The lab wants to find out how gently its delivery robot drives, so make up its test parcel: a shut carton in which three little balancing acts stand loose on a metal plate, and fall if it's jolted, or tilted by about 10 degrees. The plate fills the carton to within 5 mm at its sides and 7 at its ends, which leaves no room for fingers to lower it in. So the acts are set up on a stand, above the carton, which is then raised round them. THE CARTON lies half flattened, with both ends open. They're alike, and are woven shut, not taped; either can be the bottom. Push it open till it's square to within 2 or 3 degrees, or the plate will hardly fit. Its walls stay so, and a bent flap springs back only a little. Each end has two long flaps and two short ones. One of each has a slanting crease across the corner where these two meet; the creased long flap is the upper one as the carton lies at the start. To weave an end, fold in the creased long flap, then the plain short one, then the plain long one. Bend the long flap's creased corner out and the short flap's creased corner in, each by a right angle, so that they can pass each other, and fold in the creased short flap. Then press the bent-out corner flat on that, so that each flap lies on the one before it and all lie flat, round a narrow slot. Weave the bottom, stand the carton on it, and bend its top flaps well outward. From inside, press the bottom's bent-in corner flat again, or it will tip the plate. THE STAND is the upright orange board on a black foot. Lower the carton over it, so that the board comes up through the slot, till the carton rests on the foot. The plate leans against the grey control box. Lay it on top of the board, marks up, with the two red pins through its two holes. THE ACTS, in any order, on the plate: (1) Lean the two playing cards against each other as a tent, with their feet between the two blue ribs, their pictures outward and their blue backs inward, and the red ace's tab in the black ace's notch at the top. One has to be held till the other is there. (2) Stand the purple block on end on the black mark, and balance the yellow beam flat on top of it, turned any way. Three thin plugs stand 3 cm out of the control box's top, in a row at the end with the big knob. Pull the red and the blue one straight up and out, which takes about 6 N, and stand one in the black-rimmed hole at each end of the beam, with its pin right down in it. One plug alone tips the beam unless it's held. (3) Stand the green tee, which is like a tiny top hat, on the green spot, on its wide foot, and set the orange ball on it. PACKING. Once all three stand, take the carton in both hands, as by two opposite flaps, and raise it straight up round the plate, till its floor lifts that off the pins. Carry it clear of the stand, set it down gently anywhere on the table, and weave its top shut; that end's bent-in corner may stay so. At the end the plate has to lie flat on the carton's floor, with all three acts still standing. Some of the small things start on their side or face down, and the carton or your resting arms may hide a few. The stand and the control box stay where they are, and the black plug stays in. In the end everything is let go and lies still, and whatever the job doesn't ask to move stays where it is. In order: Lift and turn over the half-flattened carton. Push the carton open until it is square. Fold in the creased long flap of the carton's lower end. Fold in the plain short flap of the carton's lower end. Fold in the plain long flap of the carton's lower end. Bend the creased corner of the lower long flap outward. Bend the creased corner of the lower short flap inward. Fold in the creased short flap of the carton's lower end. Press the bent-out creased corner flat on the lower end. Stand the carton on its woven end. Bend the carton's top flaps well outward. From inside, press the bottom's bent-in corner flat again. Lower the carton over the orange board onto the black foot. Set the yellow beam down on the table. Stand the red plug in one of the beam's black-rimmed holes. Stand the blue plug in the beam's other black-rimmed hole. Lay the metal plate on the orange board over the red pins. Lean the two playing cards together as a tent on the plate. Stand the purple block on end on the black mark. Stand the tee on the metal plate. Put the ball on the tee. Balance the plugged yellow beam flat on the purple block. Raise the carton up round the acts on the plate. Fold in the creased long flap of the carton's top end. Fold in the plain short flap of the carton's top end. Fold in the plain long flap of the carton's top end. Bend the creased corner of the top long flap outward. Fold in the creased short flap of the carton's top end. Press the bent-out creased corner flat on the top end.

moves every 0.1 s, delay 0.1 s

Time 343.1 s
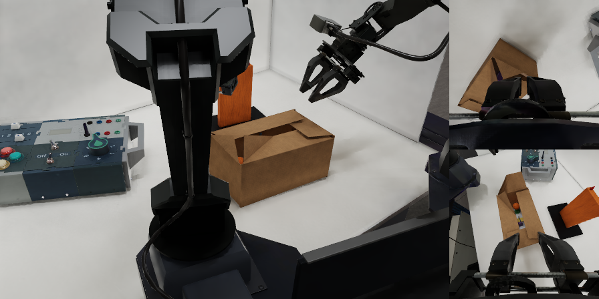C534 R548599452435574484479502598039 L489590412512596526409500542006

R512498500
R510499499499499501500
R510500499
R510500499500500501500
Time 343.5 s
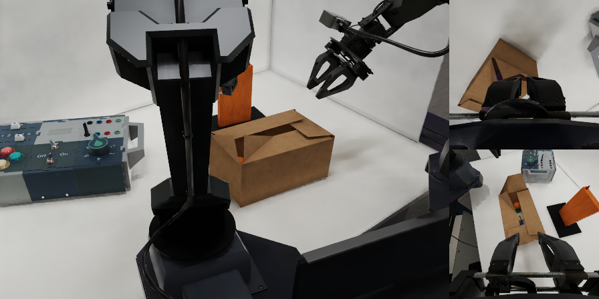C534 R551598453433572484479503598039 L489590412512596526409500542006

R510500499499500502500
R507501499
R505502499
R503503498
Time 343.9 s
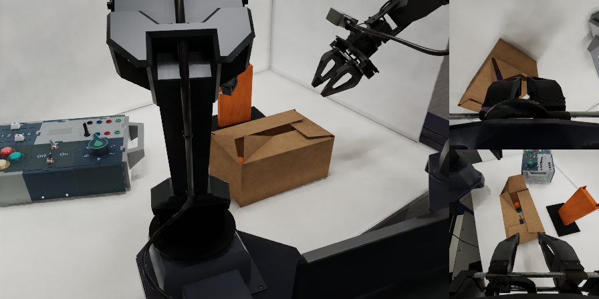C534 R554597453432571483479503598039 L489590412512596526409500542006

R502503498
R502503498
R502503498
R501502499
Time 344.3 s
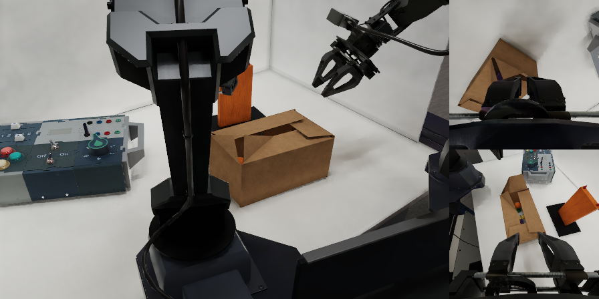C534 R554597453432571483479503598039 L489590412512596526409500542006

hold
hold
hold
L510504510500500501495
L520508521499500501495
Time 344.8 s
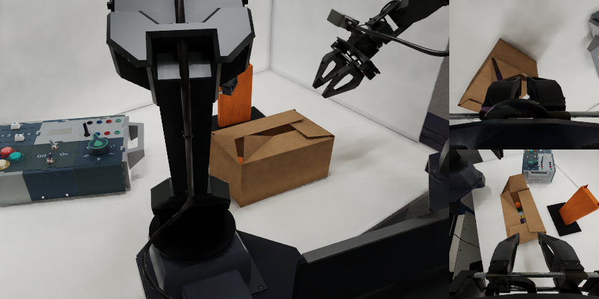C534 R554597453432571483479503598039 L489591412512596526409500542003

L525508527
L526507529500501501500
L526507530499500502500
L526507529
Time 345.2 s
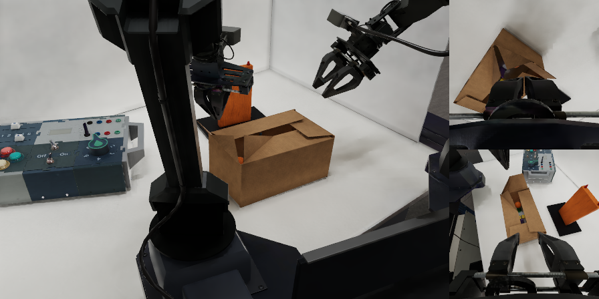C534 R554597453432571483479503598039 L497595420511597523409501540000

L526509528
L526511529500501501500
L521508523
L513511509
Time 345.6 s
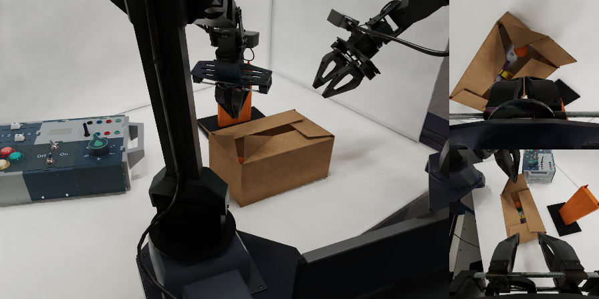C534 R554597453432571483479503598039 L506599429510597521409501540000

L505515497
L501521489
L500524485
L499520480
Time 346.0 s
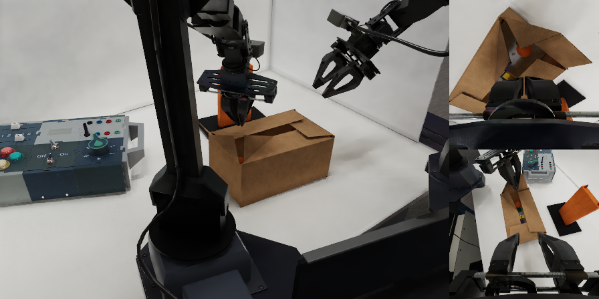C534 R554597453432571483479503598039 L508605429510597522409500541000

L499514476
L503504479
L508497485
L511494488
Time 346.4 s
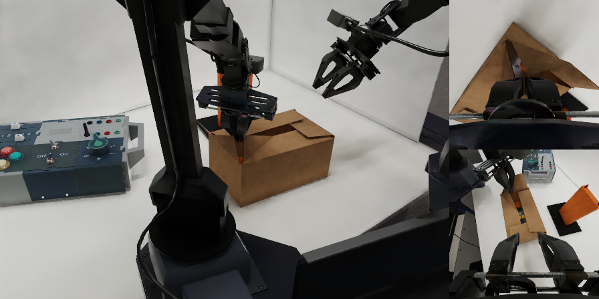C534 R554597453432571483479503598039 L508609423509597522408500540000

L512493488
L509495490
L504498493
L496481492504507499500
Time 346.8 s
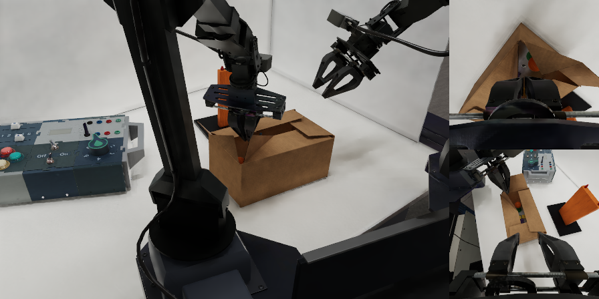C534 R554597453432571483479503598039 L511608421510597522408500540000

L489462489507513497500
L475467492509514496500
L463481497508511495500
L464492499506507495500
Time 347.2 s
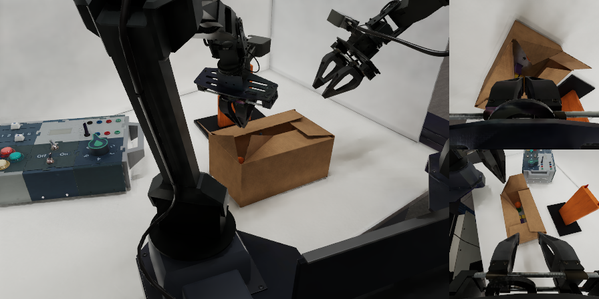C534 R554597453432571483479503598039 L506598419517595528417499555000

L464497500505506494500
L465499501506508493500
L463500501506507493500
L466507501506507492500
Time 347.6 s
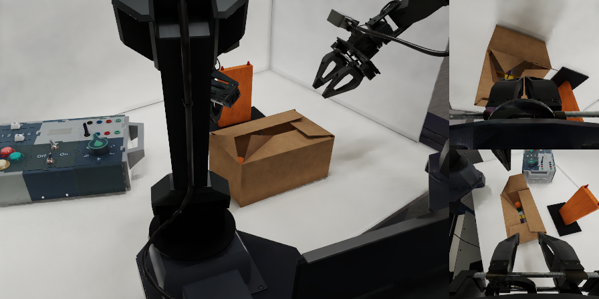C534 R554597453432571483479503598039 L490596420527590534425498566000

L470512503506508491500
L484519503505507492500
L497522504505505493500
L508523503503505494500
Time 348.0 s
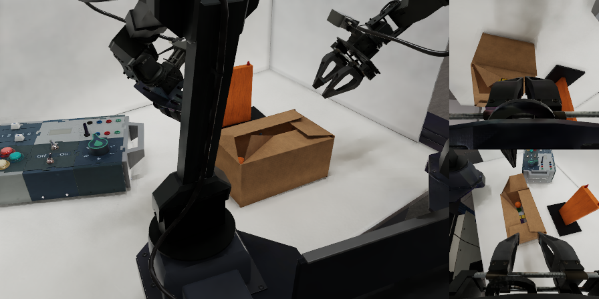C534 R554597453432571483479503598039 L482601421537585537431498572000

L507521502502503495500
L506518500502502496500
L504512499501501497500
L503509498
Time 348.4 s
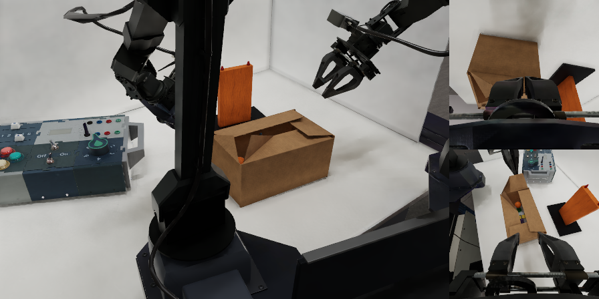C534 R554597453432571483479503598039 L484608423542582538435498576000

L503508498501501498500
L504509498501502498500
L504509498501502497500
L504509498501501497500
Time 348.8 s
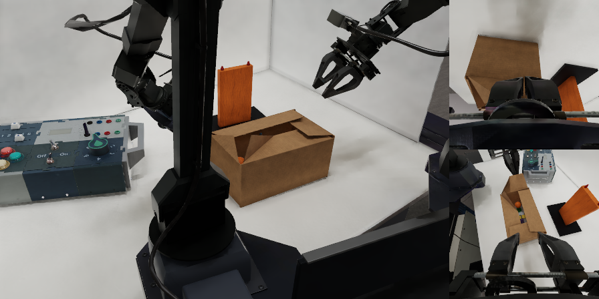C534 R554597453432571483479503598039 L485611424544581538436498577000

L503509498500501498500
L503506497
L503503496
L503502496
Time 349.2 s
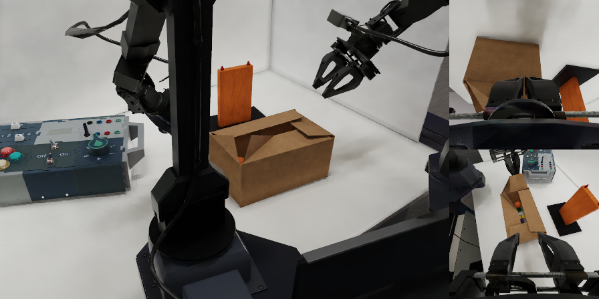C534 R554597453432571483479503598039 L485613424545580539437499577000

L503502496
L503501497
L503501497
L503500497
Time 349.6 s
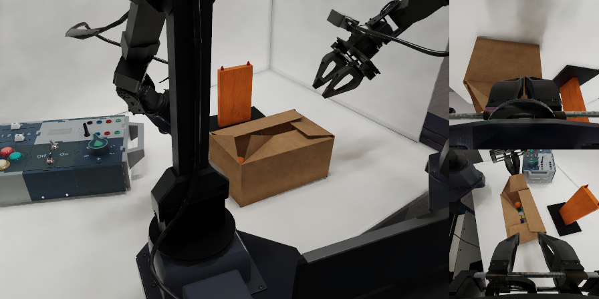C534 R554597453432571483479503598039 L485613424546580538437499577000

L502500498
L501499499
hold
hold
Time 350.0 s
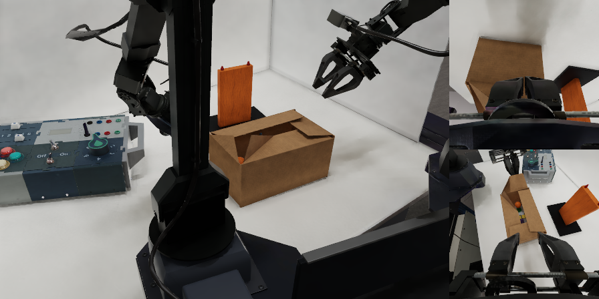C534 R554597453432571483479503598039 L485613423546580538437499578000

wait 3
L506492503
L511484506
L517480510
L519479513
L521485515501500502500
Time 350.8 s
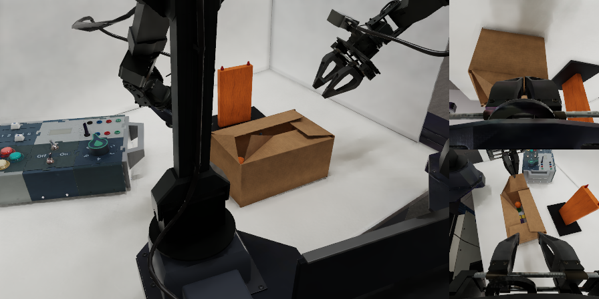C534 R554597453432571483479503598039 L489609424546580538436501577000

L522490517500499504500
L523496518497496506500
L524500518496494507500
L522506518495491509500
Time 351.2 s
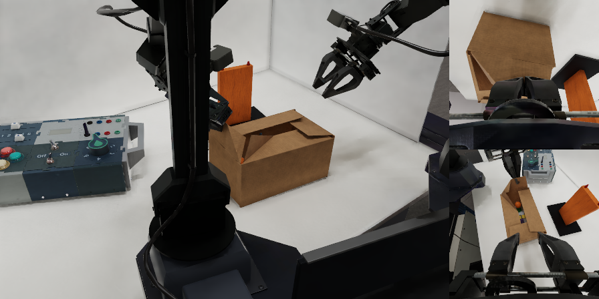C534 R554597453432571483479503598039 L497607428541584536432502574000

L520512517493490510500
L516517515492489511500
L513520513491488511500
L507512510496494508500
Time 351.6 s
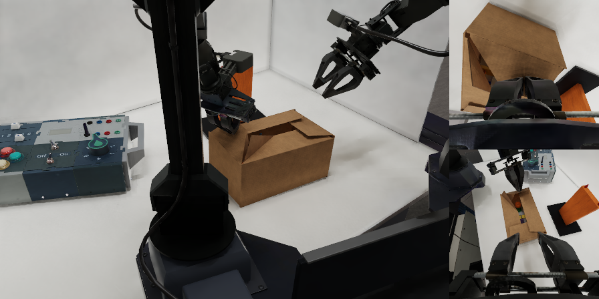C534 R554597453432571483479503598039 L504612432527591531421502561000

L503505507499500505500
L503483499498494504500
L504465492495487505500
L510454485495487506500
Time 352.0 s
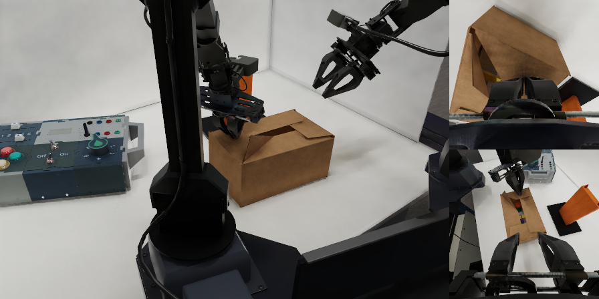C534 R554597453432571483479503598039 L506612431518595526415502553000

L513453480495488506500
L518469475498493505500
L522483474501498503500
L523493473502501501500
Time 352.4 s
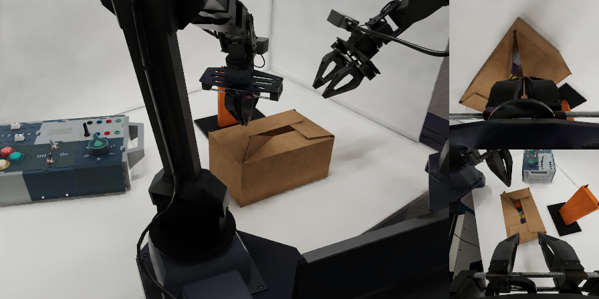C534 R554597453432571483479503598039 L511599422510597521408501540000

L521504474
L518509478
L513510485
L507512494
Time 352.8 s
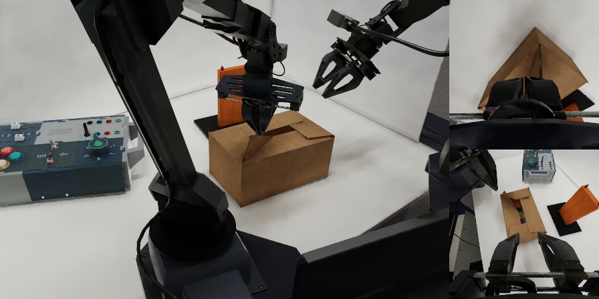C534 R554597453432571483479503598039 L518600413510597521408500540000

L502514501
L500515503
L500510503
L500509503
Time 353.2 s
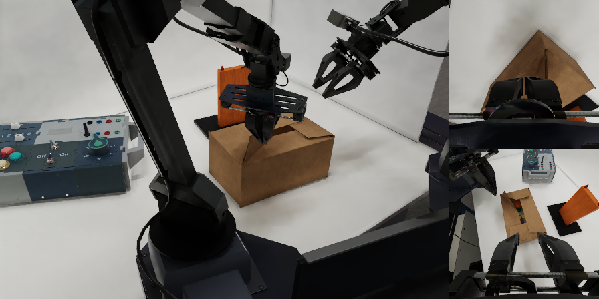C534 R554597453432571483479503598039 L519604412510597522409500541000

L500510503
L499510503
L499510503
L499510504
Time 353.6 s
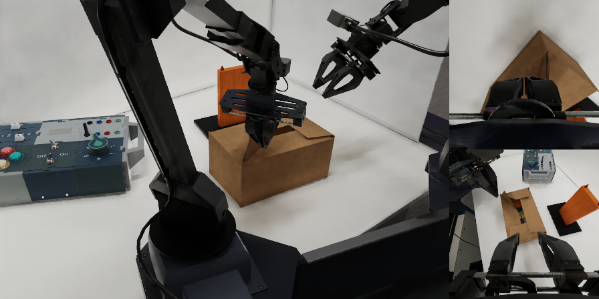C534 R554597453432571483479503598039 L519607412510597522409500541000

L498509503
L498505503
L499504502
L499503502
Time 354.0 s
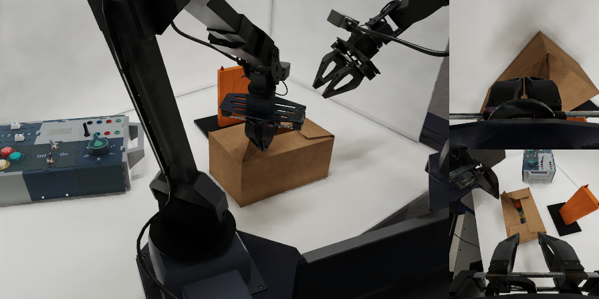C534 R554597453432571483479503598039 L519608413510597522409500540000

L499503502
L499502502
L499502501
hold
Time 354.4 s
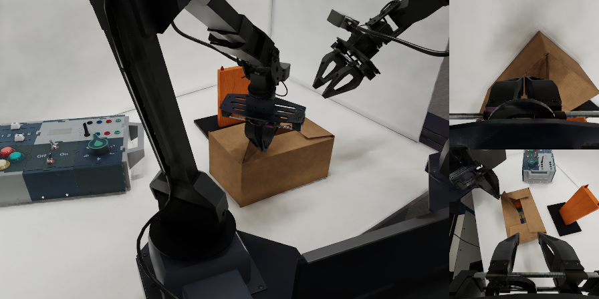C534 R554597453432571483479503598039 L519609413509597522409500541000

hold
hold
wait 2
L493498506
L486496511
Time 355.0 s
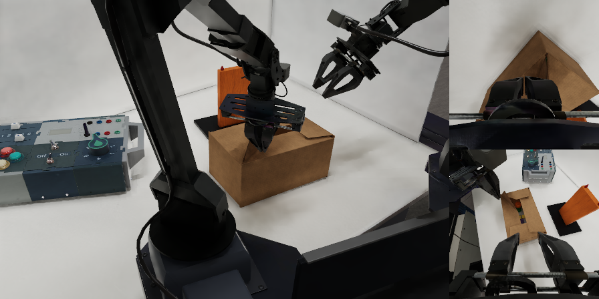C534 R554597453432571483479503598039 L519609413509597522409499541000

L482497515
L483496517
L485500517
L486505517
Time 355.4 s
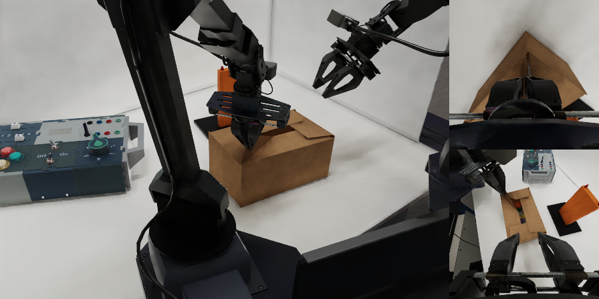C534 R554597453432571483479503598039 L511610417508598521409499541000

L490511515
L492515514
L496510509
L499504503
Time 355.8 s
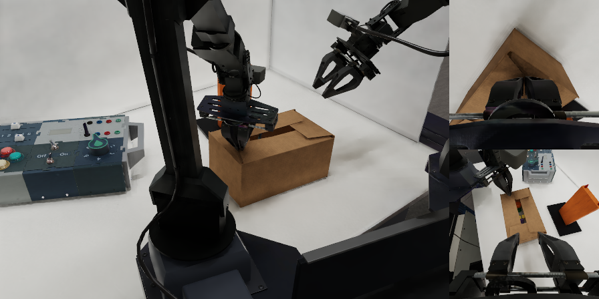C534 R554597453432571483479503598039 L508614421509597522409499541000

L500489500
L500477500
L495465497501500500540
L490460496503500500540
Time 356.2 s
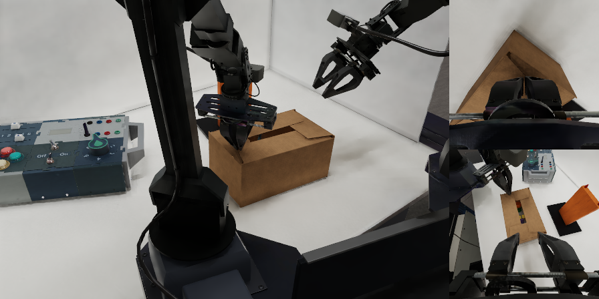C534 R554597453432571483479503598039 L507611420509598520409500541005

L480461488503500500529
L472464481502500500510
L468466476
L467469473
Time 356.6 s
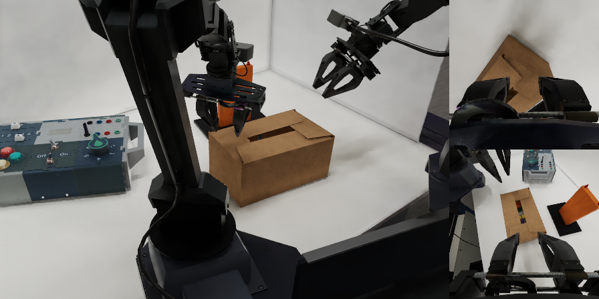C534 R554597453432571483479503598039 L499599415508597522409498541040

L479481481
L492492491
L502499497
L503500499
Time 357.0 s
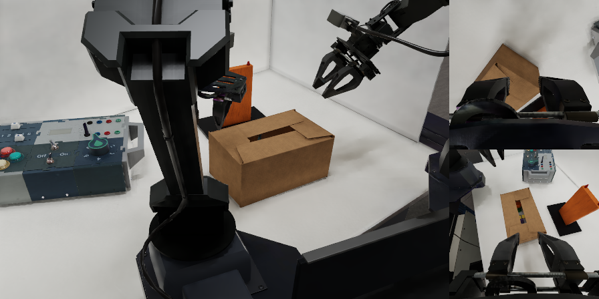C534 R554597453432571483479503598039 L492593410508597523408498540040

L503500500
L503499500
hold
hold
hold
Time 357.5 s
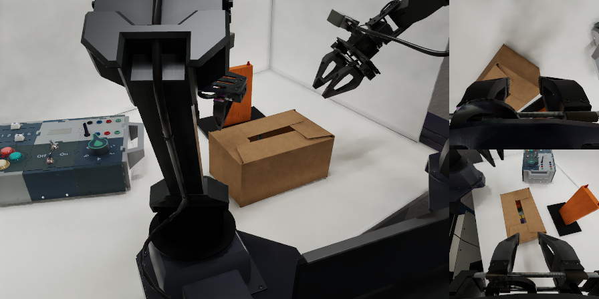C534 R554597453432571483479503598039 L492593409509597522408499540040

hold
hold
hold
hold
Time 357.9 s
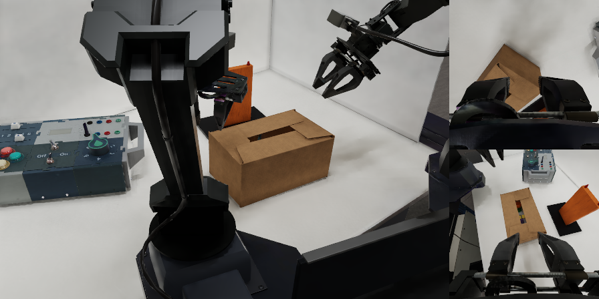C534 R554597453432571483479503598039 L493593409509597522409499540040

hold
hold
hold
hold
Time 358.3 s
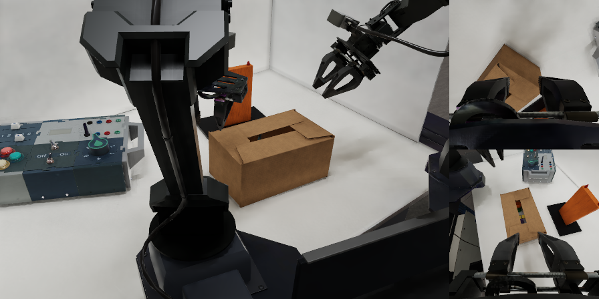C534 R554597453432571483479503598039 L493593409509597522409499541040

hold
hold
hold
hold
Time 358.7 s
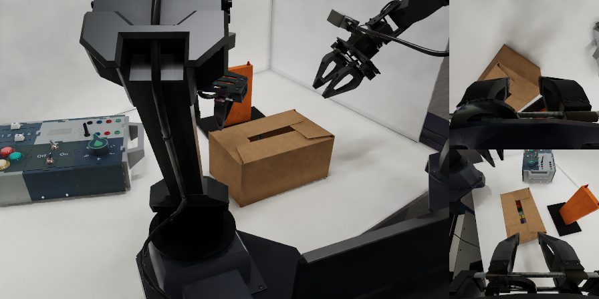C534 R554597453432571483479503598039 L493593409509597522409499541040

done
